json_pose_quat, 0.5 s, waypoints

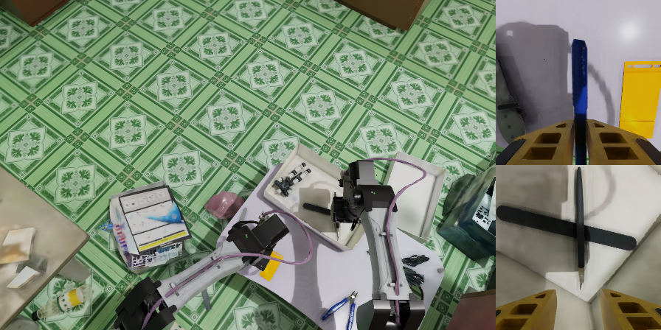R 494 -235 367, 15 3 -99, 14 -99 -1, 30. L 358 -1 320, 18 -6 -98, -36 -93 -1, 8. Camera 159 -15 1321, 42 7 -91, 17 -99 0
{"right": {"position": [0.494, -0.235, 0.367], "rotation": [0.009, -0.995, -0.071, -0.076], "gripper": 0.030}, "left": {"position": [0.358, -0.001, 0.320], "rotation": [0.012, 0.978, -0.185, 0.095], "gripper": 0.008}}

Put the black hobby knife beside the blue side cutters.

{"right": {"position": [0.495, -0.235, 0.296], "rotation": [0.003, -0.997, -0.071, -0.017]}, "left": {"position": [0.357, -0.001, 0.319], "rotation": [0.011, 0.978, -0.185, 0.093], "gripper": 0.004}}
